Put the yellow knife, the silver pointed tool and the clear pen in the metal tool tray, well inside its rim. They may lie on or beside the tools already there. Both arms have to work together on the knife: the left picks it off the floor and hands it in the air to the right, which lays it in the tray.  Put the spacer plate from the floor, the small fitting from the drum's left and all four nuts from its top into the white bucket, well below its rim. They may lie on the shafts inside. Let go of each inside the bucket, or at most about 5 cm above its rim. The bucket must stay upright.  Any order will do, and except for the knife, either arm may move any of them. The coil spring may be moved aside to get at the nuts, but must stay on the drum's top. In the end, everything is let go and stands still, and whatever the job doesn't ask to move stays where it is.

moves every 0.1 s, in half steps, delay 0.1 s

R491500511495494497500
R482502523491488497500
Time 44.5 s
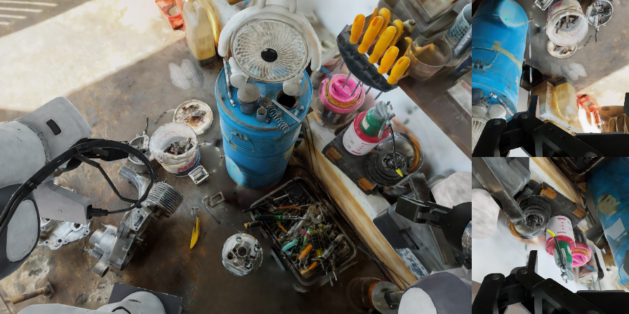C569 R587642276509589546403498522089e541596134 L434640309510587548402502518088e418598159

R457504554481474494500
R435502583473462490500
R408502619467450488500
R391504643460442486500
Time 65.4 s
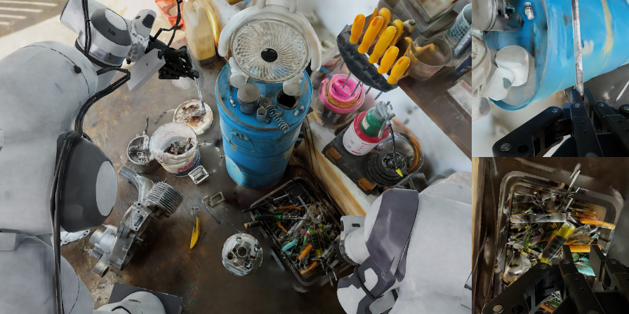C569 R580764262500600500427500432025e568599253 L470685378567574502427567486007e435587268

L497534312475460538493
L518534311476460535493
L533534312477460533493
L557530321480460528493
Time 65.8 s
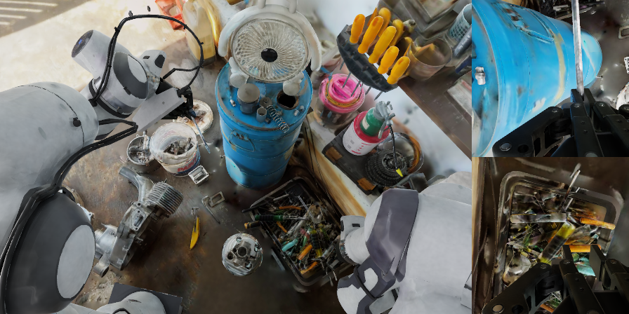C569 R580764262500600500427500432025e568599253 L468696350549587501419546464007e436577249

L575528330483462525493
L595526347485466520493
L609526359487468517493
L626526378489470512493
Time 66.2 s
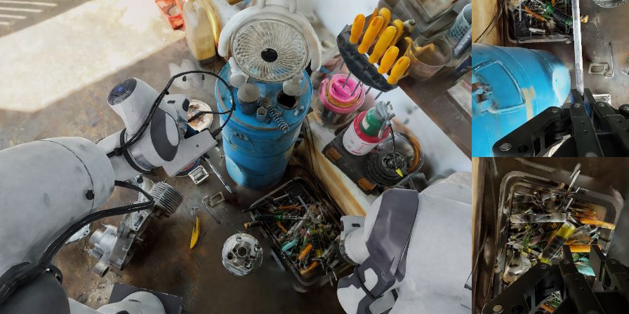C569 R580764262500600500427500432025e568599253 L481707320535594497421528446007e437572235

L638526394491474511493
L653530414494478508493
L667536430495480504493
L679552454497484503493
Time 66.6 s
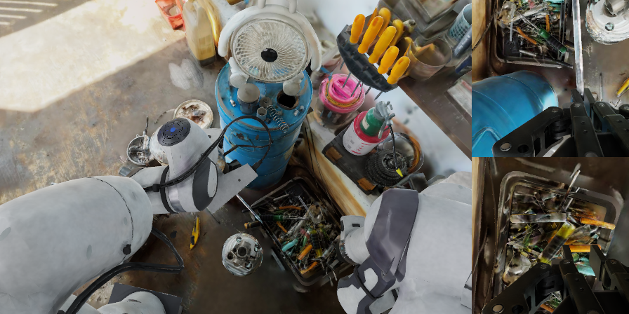C569 R580764262500600500427500432025e568599253 L498713303528596496423520440007e441572232

L688570470494486502493
L694590493494490502493
L698606513494494502493
L688626535495498504493
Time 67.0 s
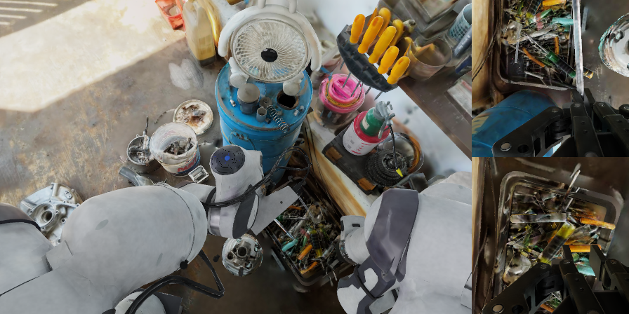C569 R580764262500600500427500432025e568599252 L520723294525597497423518439007e453577239

L681640550496502506493
L660656563499504509493
L644668573499504511493
L624678575501504510493
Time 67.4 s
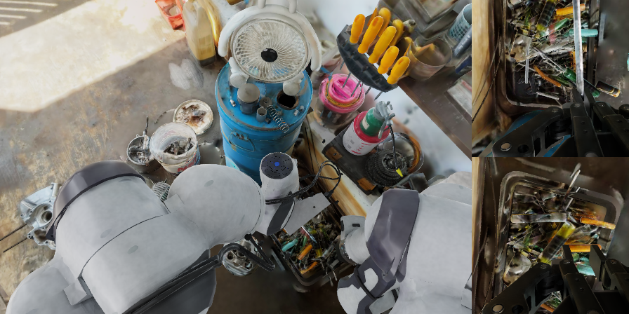C569 R580764262500600500427500432025e568599252 L540743296520598494419513443007e472592254

L609684574501504510493
L588680568501504508493
L573674560501502508493
L561654550
